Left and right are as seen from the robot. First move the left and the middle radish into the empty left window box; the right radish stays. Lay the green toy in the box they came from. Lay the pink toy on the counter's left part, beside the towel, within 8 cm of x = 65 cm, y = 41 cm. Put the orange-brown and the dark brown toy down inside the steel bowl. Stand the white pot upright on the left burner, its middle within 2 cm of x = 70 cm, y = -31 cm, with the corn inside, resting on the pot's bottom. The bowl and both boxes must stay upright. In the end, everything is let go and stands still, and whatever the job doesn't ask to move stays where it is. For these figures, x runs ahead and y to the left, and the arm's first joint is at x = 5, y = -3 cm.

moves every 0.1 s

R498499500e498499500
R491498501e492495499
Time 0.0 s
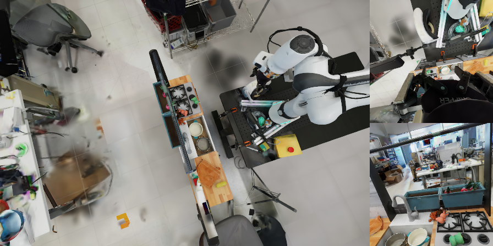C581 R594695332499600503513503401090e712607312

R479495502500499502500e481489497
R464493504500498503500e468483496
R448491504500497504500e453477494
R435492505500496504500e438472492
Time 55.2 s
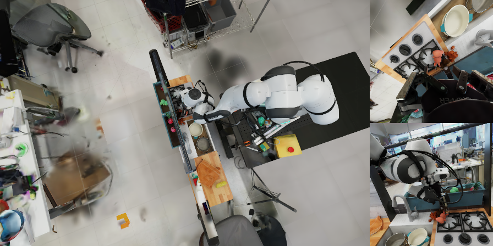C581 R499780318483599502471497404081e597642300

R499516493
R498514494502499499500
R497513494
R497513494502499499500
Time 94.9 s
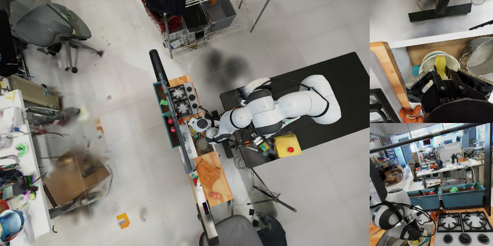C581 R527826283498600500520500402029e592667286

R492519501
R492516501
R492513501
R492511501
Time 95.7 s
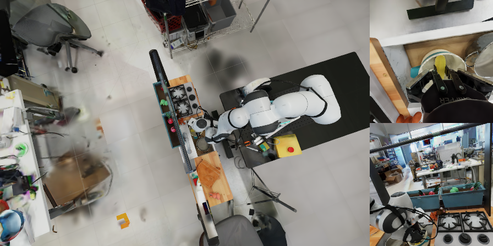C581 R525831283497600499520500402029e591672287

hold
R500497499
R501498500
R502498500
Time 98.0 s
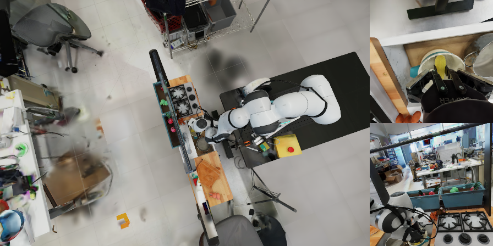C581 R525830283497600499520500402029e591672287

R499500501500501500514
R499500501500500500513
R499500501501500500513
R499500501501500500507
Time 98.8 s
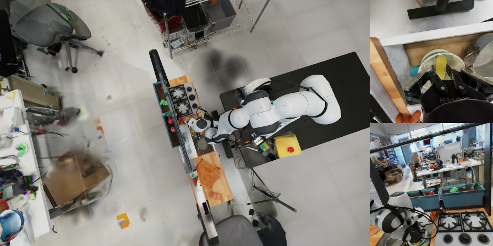C581 R525830283497600500520501402042e591671286

hold
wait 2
R500484499
R500467499
R501447499
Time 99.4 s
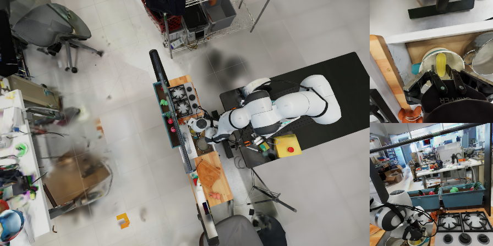C581 R524826283496600500520501402042e592668286

R504432499
R503425503
R502423507
R491431519498499503500
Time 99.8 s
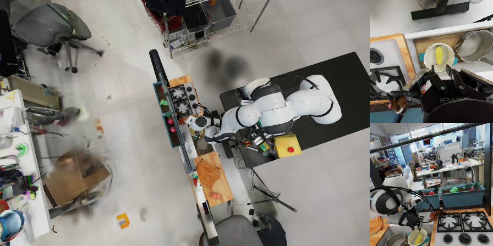C581 R521806284495600500520501402042e595653287

R481441529497498508500
R475460535497496511500
R472476537497496512500
R469487534496495512500
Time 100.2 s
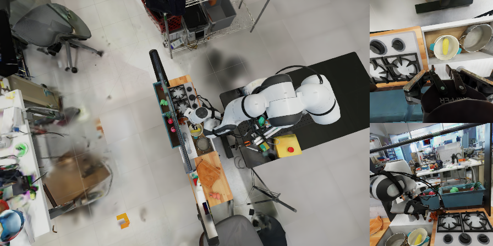C581 R513793294487599498521501402042e597644293

R477495522497496510500
R473495520497496510540
R466493520497495511540
R461492522497495512540
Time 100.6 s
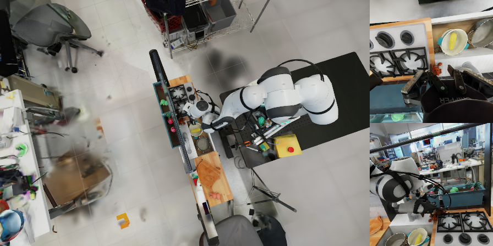C581 R507790302480598496523500403059e596644301

R464495519497496511536
R466498520497496510527
R469501517498496510517
R470502514498496509508
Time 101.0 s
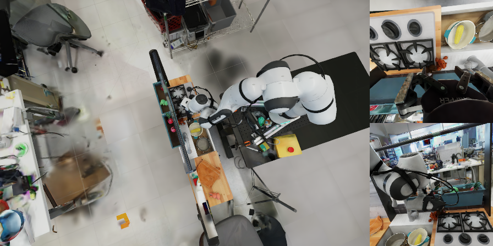C581 R500787307473596493525499403091e595644308

R472503513499497509500
R474503511499497508500
R476503509499497507500
R478503508499497507500
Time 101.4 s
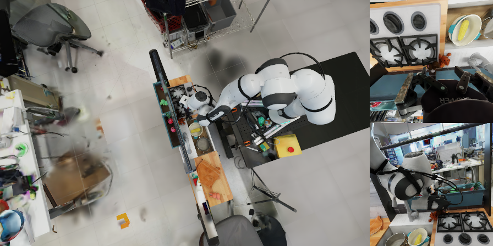C581 R497787310470595491526499403091e595646312

R478503509500498507500
R479503509500498507500
R480503509500498506500
R482504507500498506500
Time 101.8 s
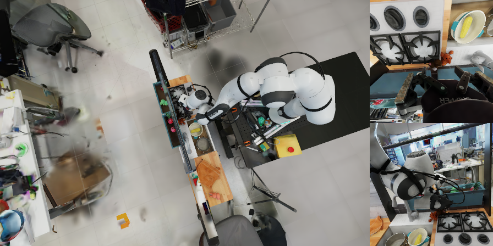C581 R494786312468594490526499403091e595647314

R484504506500498505500
R486504505500498505500
R487504504500498504500
R487504504501498504500
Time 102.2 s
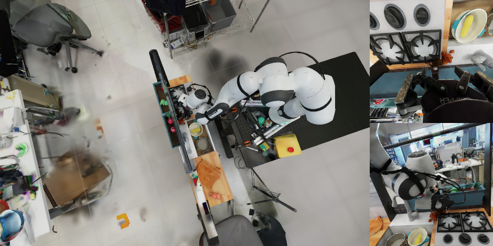C581 R494786312467594490526499403091e595647315

R487504504501498504500
R489504503500498504500
R493504502500499503500
R496503502
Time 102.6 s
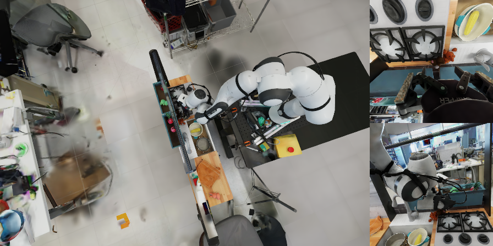C581 R491787313464593490528500404091e594650317

hold
hold
R501497498
R501498499
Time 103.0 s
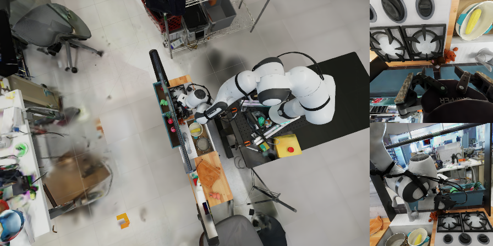C581 R490788313464593490528500404091e594651317

R502498499
R502498500
R502498500
R502498500
R502498500
R502498500
R502498500
R502498500
R502499500
R503499500
R503499501
R503500501
R503500501
R503500500
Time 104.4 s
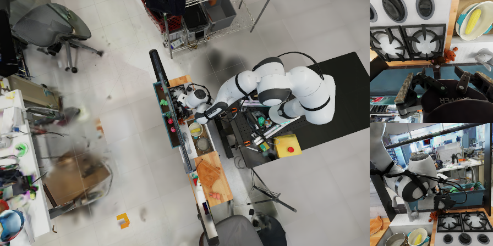C581 R490787313464593490528501404091e594651317

R502500500
hold
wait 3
R495513499
R491523498
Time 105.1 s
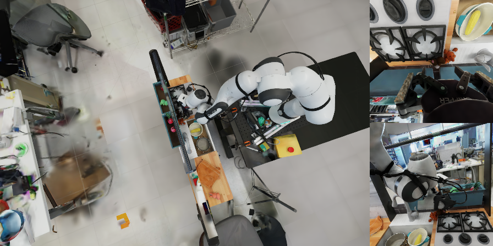C581 R491788313464593490528501404091e594651317

R490525498
R486530498
R482531498
R480530499
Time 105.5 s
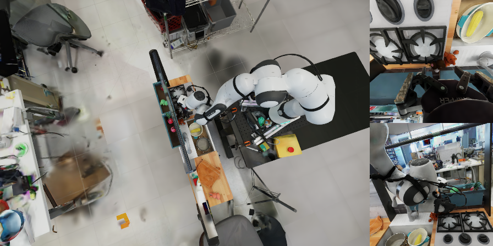C581 R490793312465593490529501404091e592655316

R482524499
R483522499
R484520499
R485519499
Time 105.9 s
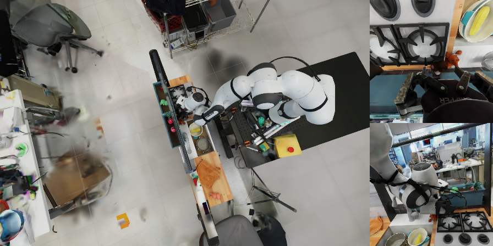C581 R488797312464593490529501404091e591659315

R486519499
R486520499
R487520499
R487518500
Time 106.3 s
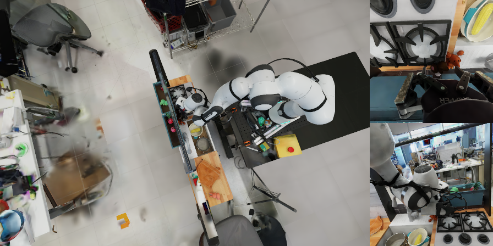C581 R487799312464593490529501404091e590662315

R489515500
R490513501
R491511501
R492510501
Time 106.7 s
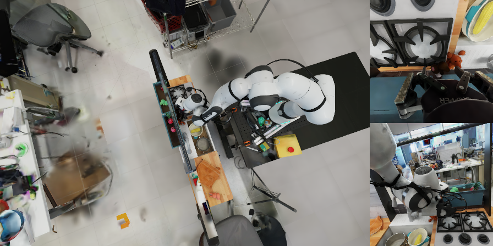C581 R486801312464593490529501404091e590664315

R492510500
R492508500
R493506501
R494502501
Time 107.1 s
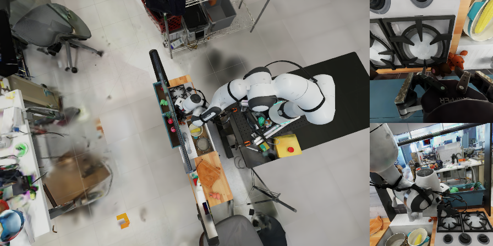C581 R485803312464593490528500404091e590667315

R497500501
R499498500
R500498500
R502498500
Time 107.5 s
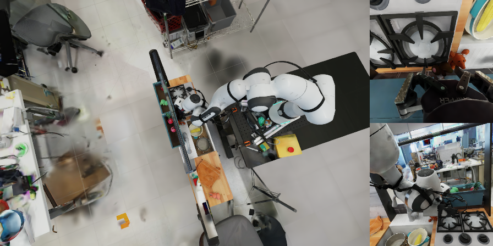C581 R484803312464593490528500404091e589668315

R502498500
R502499500
R502499500
R502499500
R502499500
R502499500
R502499500
R502499500
R502499500
R502499500
R502499500
R502499500
R502498500
R502498500500500499460
R501498500500500499460
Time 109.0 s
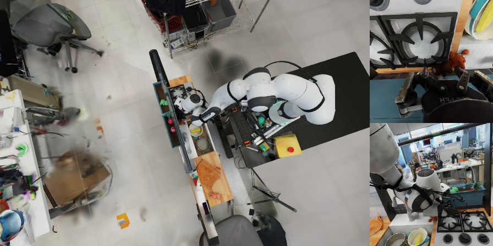C581 R484804312464593490528500404083e589668315

R501498500500500499460
R501499500500500500460
R501499499500500500460
R500500499500500500460
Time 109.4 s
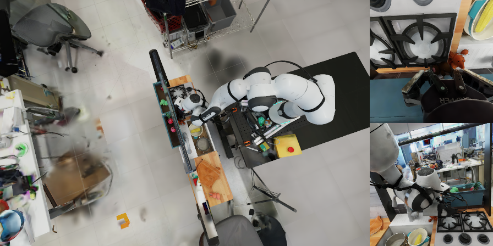C581 R484803312465593490528500404052e590667315

R500501500500500500460
R499501500500500500460
R499501500500500500460
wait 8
R505484501
R511468503
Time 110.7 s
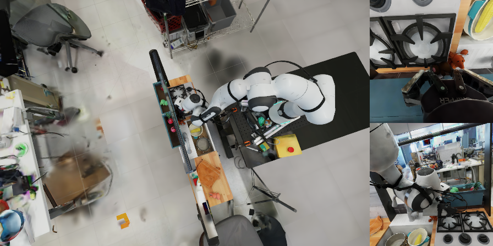C581 R485802312465593490528500404052e590666314

R524459497501500498490
R537454491502500495490
R547465482503500490490
R553478474503500487490
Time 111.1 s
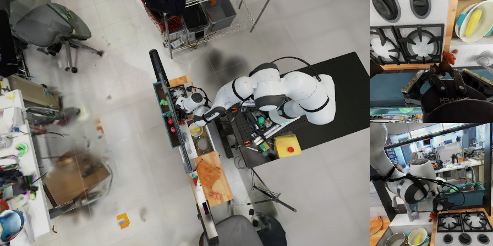C581 R491793309470595491529500404051e592654311

R554488469504500485490
R541493476503501489490
R539496477503501490490
R539497477503501489490
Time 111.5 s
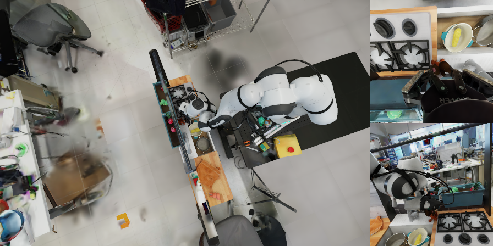C581 R503792301482598495528501404051e594647302

R542498474503500488490
R533497478502500491490
R532497474502499491490
R533498472502499491490
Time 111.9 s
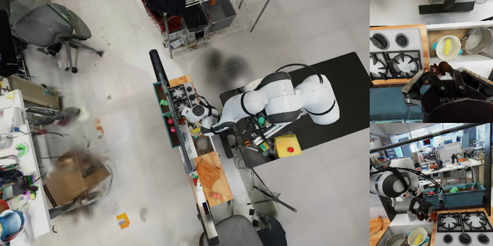C581 R513792294493600498528500404051e596644294

R536499468503499490490
R529499474502499493490
R528499471502499496490
R528500469
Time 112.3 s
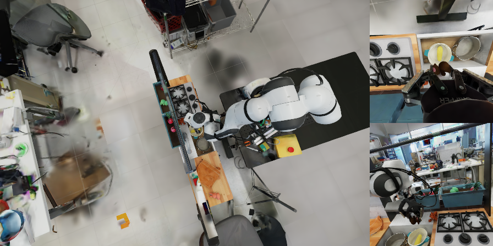C581 R521793285500600500527500404051e599642288

R531501465
R525500471
R523500469
R523501466
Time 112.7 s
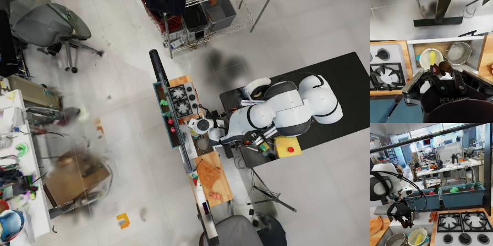C581 R529795276502600501528501404051e601641283

R524502462
R520501468
R520502465
R521503464498500502490
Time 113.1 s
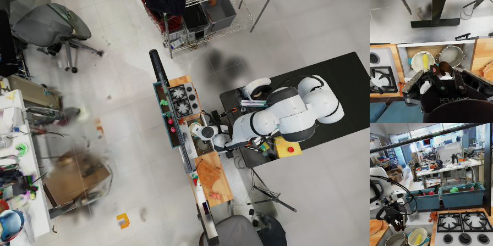C581 R535796267502600502528502404051e603640277

R523505460498500502490
R518503467498500502490
R517512467497500503490
R516520468497500503490
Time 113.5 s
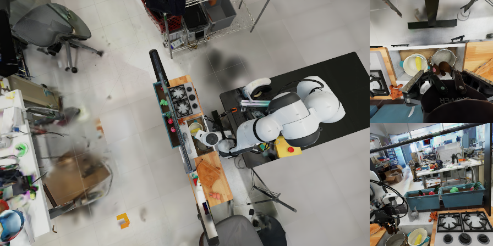C581 R541798258502600503528502404051e605641272

R512520476497500502490
R508530481
R504538484498500502490
R500547487498500502490
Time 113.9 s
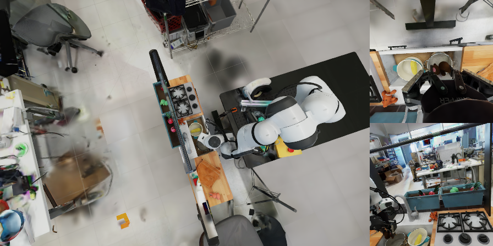C581 R546804255503600503528502404051e605645270

R496553488497500503490
R493554488497500503490
R492550488497500503490
R491544488497501502490
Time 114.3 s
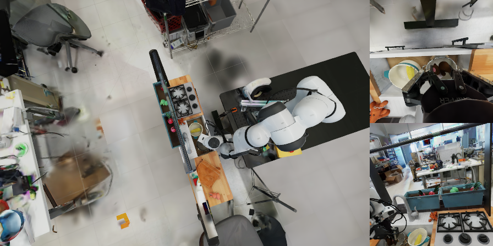C581 R547817255502600504529503404051e602654268

R491531488496501502490
R491526487496501502490
R492522488496501502490
R493521488496501502490
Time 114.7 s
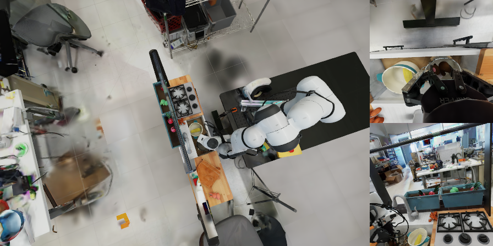C581 R546823255502600504529504404051e600660267

R494521489496501502490
R495521489496501502490
R495520489496501502490
R495520489495501502490
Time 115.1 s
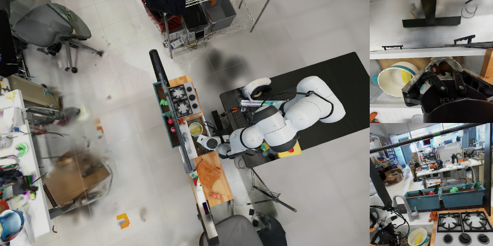C581 R546826254502600504529504404051e600664267

R495518489495501502490
R495515490495501502490
R495512490496501502490
R496510490496501502490
